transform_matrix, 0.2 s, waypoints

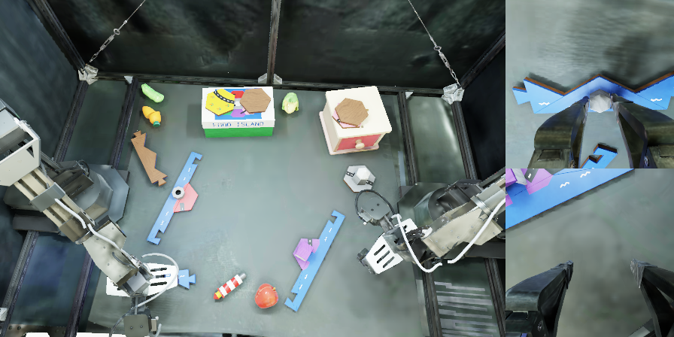R -100 -269 60, 11 24 -96, 64 -76 -12, 60. L -198 253 27, -2 0 -100, -17 98 0, 22. Camera -271 19 890, 41 1 -91, 5 -100 1
right matrix: 0.760 0.642 0.108 -0.100 0.605 -0.758 0.244 -0.269 0.238 -0.120 -0.964 0.060; gripper: 0.060
left matrix: -0.985 -0.174 -0.016 -0.198 -0.174 0.985 0.000 0.253 0.015 0.003 -1.000 0.027; gripper: 0.022

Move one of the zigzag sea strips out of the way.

right matrix: 0.759 0.642 0.107 -0.101 0.605 -0.757 0.245 -0.268 0.238 -0.121 -0.964 0.060
left matrix: -0.984 -0.176 -0.008 -0.196 -0.176 0.984 0.001 0.254 0.008 0.003 -1.000 0.024; gripper: 0.035
